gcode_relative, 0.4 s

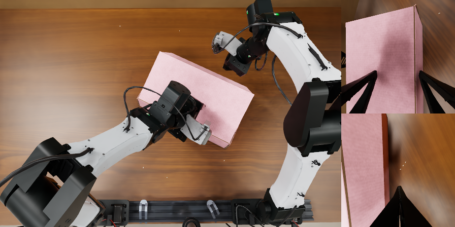R 440 -155 104, 8 34 -94, 88 -47 -10, 0. L 276 -51 89, 25 -62 -74, -72 40 -57, 85. Camera 65 30 788, 30 0 -95, -1 -100 0

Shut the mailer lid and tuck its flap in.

T1 G91 G1 X-18.9 Y11.1 Z-2.0 A6.1 B10.8 C0.7 S0.0
T2 G91 G1 X0.0 Y0.0 Z0.0 A0.0 B0.0 C0.0 S84.2
